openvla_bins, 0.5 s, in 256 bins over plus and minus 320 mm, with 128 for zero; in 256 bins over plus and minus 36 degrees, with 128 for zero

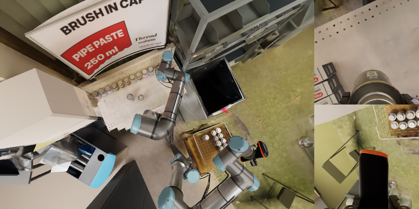R 585 319 803, 67 43 61, -4 -79 61, 40. L 72 -277 1172, 0 15 99, -100 1 0, 66. Camera 1365, -1 -16 -99

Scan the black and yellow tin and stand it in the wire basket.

128 128 128 128 128 128 1 128 128 128 128 128 128 76
